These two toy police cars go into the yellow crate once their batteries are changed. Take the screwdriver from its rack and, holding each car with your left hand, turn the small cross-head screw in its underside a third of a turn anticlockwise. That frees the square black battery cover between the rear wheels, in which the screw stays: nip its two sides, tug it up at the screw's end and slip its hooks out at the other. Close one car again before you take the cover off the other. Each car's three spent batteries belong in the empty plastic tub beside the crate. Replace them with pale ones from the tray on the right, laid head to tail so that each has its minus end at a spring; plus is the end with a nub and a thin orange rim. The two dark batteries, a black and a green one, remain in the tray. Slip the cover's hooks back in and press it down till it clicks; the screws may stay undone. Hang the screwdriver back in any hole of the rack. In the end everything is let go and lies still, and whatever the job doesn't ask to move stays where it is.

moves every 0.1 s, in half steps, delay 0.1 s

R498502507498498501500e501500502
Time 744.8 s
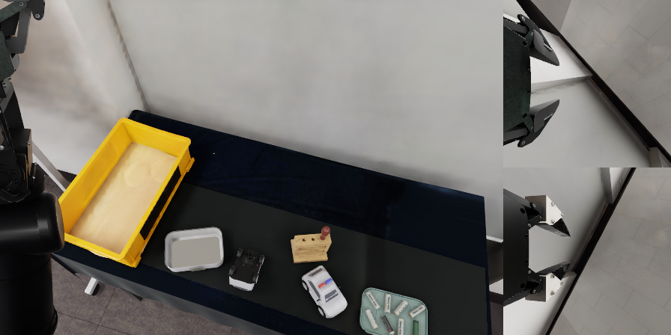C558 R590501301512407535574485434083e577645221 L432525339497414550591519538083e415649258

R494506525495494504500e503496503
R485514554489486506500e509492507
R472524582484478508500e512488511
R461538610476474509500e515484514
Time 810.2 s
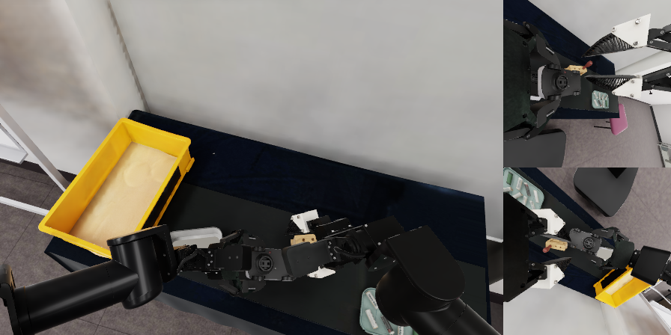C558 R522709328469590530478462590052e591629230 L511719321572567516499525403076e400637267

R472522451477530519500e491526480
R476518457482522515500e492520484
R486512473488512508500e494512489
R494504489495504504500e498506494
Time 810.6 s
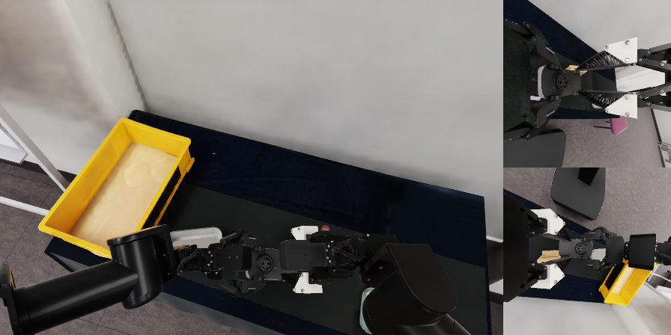C558 R517713320463590524500474597052e590633227 L511719321572567516499525403076e400637267

hold
hold
hold
hold
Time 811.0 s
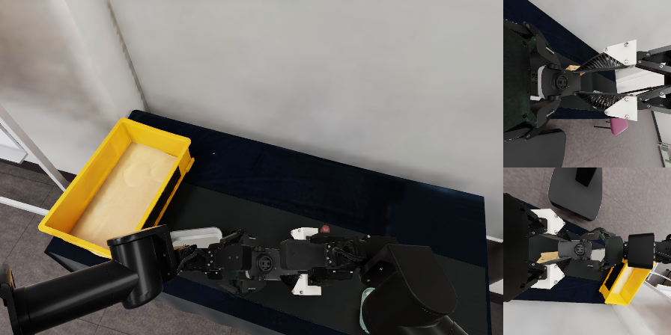C558 R517713319462590523501475597052e589634226 L511719321572567516499525403076e400637267

R492510501
R484520503
R482524504
R488520502
R494512502
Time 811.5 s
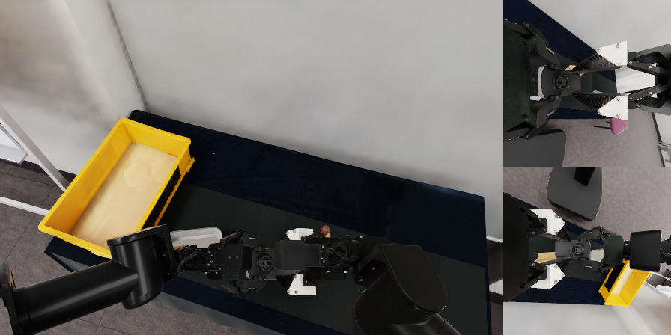C558 R514716320462590523501476597052e587635227 L511719321572567516499525403076e400637267

R497510503
R496510501
R498508501
R500504500
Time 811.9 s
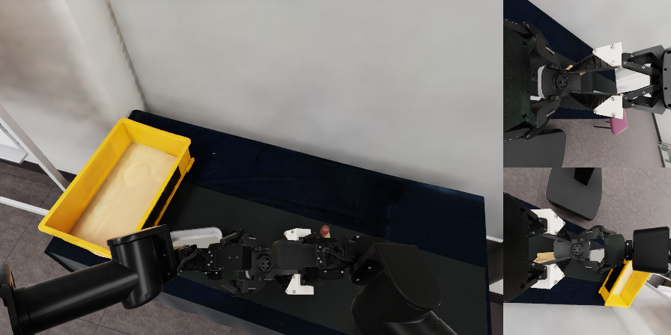C558 R514718320462590523501476597052e586636228 L511719321572567516499525403076e400637267

R500502500500500500460
R500502500500500500460
R500502500500500500460
R500502500500500500460
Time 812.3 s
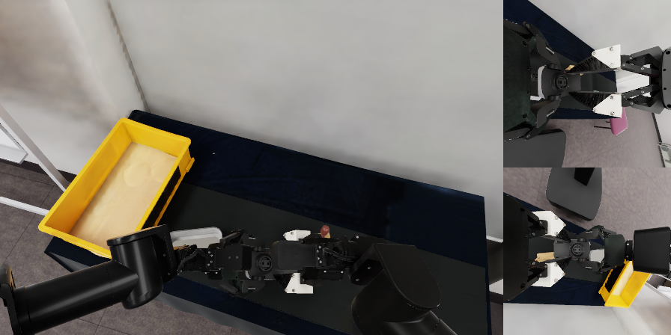C558 R514718320462590523501476597047e586636228 L510719321572567516499525403076e400637267

R500502500500500500460
R502498499500498506490
R504496499500498513490
R507490495499496522490
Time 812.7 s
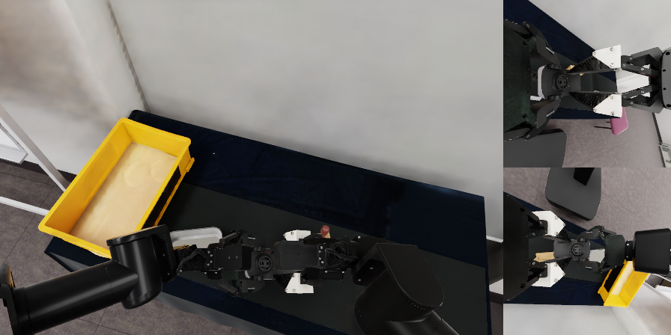C558 R514718320459588523501476597047e587636227 L510719321572568516499525403076e400637267

R507486495500494530490
R509482497500492536490
R509480497501490538490 L497504503
R509478497501490538490 L493506505
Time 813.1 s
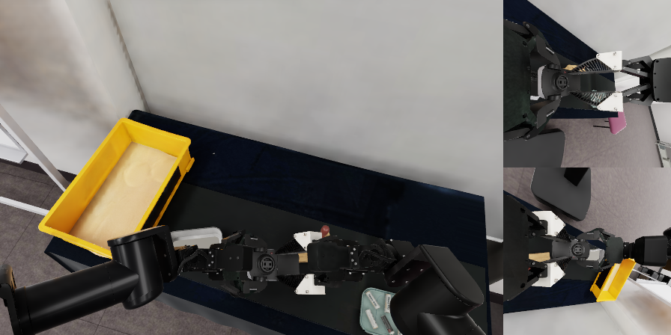C558 R515716319441578520501476597047e590636223 L512718320573566515498524403076e401637267

R508476497500492536490 L489510506
R502474499501496521490 L486512507
R497472499501498508490 L483514510499496504490
R499464498 L481516511499496504490
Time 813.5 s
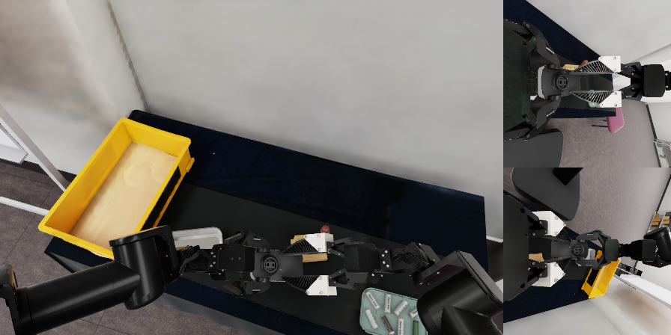C558 R517715318427567518502477597047e589636223 L514717319574565515498524403076e401637267

R502454495 L479516512500496506490
R504452494 L476518511500496506490
R502456495 L478518510500496506490
R501472497 L482514509
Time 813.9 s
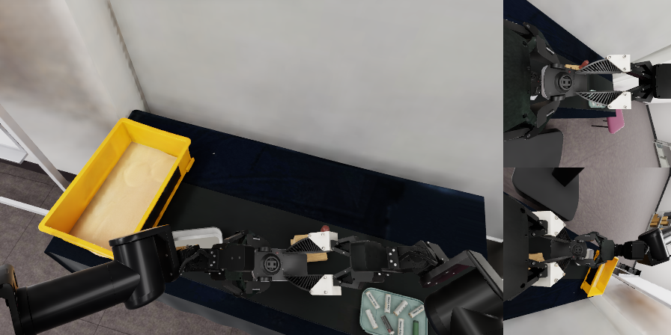C558 R518709317427566517502477597047e591635221 L513717319574566515498524403076e401637268

R498482501 L482516509
R498486501 L482516509
R498486501 L482514509
R498486501 L482514509
